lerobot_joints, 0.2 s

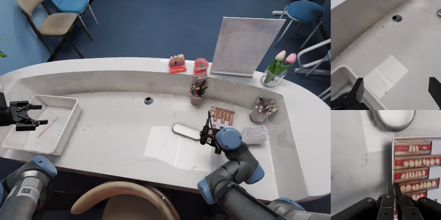R joints -50 -88 -147 -23 76 -43, 402 -401 36, 31 -6 -95, 94 -16 32, 3. L joints -41 -40 -135 -99 45 96, 340 382 274, 50 -50 -71, -71 -71 -1, 88. Camera 89 -236 869, 48 14 -86, 15 -99 -7
{"right_j1.pos": -50.4, "right_j2.pos": -87.8, "right_j3.pos": -147.3, "right_j4.pos": -23.1, "right_j5.pos": 76.0, "right_j6.pos": -42.9, "right_grip.pos": 4, "left_j1.pos": -40.7, "left_j2.pos": -39.9, "left_j3.pos": -135.3, "left_j4.pos": -98.8, "left_j5.pos": 45.2, "left_j6.pos": 95.5, "left_grip.pos": 100}

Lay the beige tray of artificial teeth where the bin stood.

{"right_j1.pos": -49.2, "right_j2.pos": -79.7, "right_j3.pos": -146.7, "right_j4.pos": -31.9, "right_j5.pos": 75.8, "right_j6.pos": -41.7, "right_grip.pos": 0, "left_j1.pos": -40.7, "left_j2.pos": -39.9, "left_j3.pos": -135.3, "left_j4.pos": -98.8, "left_j5.pos": 45.2, "left_j6.pos": 95.5, "left_grip.pos": 100}
